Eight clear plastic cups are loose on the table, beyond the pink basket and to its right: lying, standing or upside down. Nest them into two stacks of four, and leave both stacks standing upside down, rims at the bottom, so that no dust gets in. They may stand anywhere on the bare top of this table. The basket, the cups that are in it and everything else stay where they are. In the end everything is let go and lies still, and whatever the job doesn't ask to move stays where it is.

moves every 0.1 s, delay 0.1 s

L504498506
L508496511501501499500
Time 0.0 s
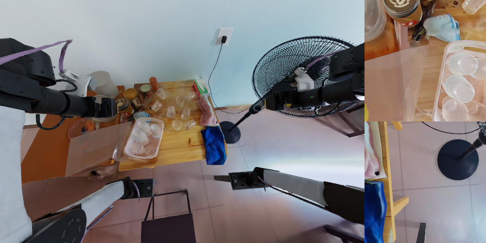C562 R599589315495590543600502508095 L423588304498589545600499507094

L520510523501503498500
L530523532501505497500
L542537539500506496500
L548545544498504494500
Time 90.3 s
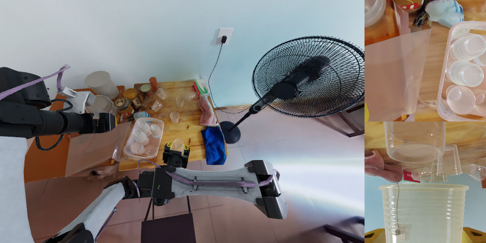C562 R496626283512553584401498516053 L422594295498589546600499506094

R504497504502500496500
R503498502502500496500
R503497502502500497500
R503497502
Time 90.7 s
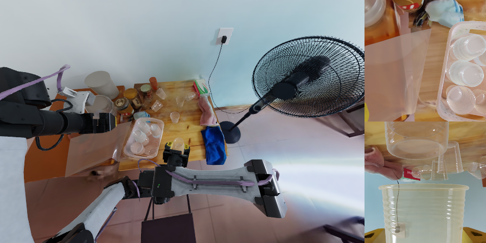C562 R497626284513552584401499516053 L422594295498589546600499506094

R502496502
R502496502
R502496501
R502496501
R502496501
R502496501
R502496501
R502497501
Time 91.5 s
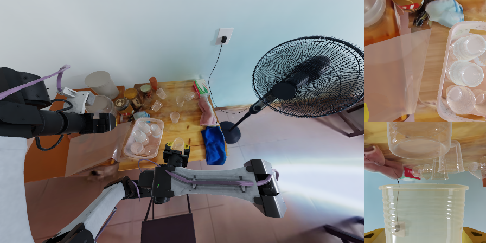C562 R497625284514551585401500516053 L422594295498589546600499506094

R500497501
R500498501
R500498501
R497498499501500506500
R495497497501501511500
R497504497501500509500
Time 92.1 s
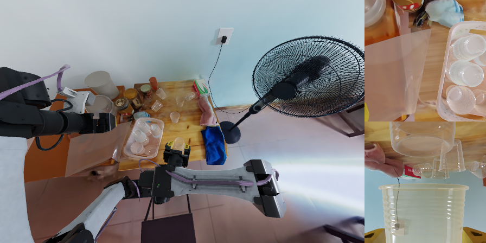C562 R497625284514551585401500516053 L422594295498589546600499506094

R500508498501501506500
R501509499500500503500
R500507499500500502500
R500505499
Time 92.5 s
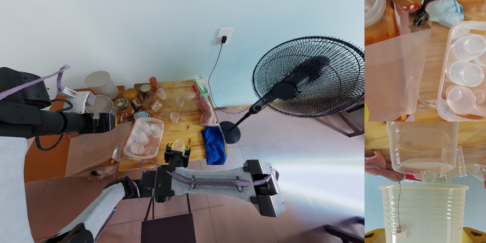C562 R498629284514551585401499517053 L422594295498589546600499506094

R499502499
hold
hold
hold
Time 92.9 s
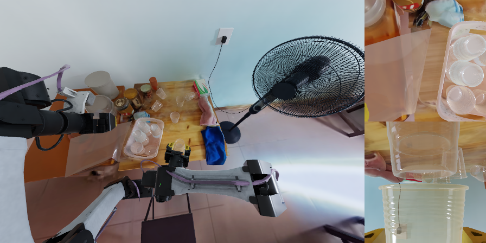C562 R498630284514551585401499517053 L422594295498589546600499506094

R499500498
R499499497
R499500497
R499501497
R499501497
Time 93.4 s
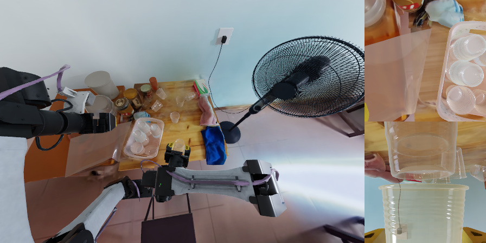C562 R498630284514551585401498517053 L422594295498589546600499506094

R499501497
R499501497
R499501497
R499501497
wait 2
